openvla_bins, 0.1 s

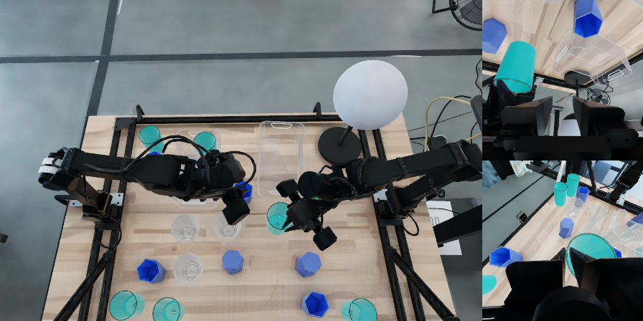R 119 173 796, -57 62 54, -54 -78 33, 6. L 2 66 795, 65 5 76, -44 -79 43, 28. Camera 1018, -1 -43 -90

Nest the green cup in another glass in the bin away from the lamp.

121 125 128 128 131 132 0 135 134 124 127 127 126 89
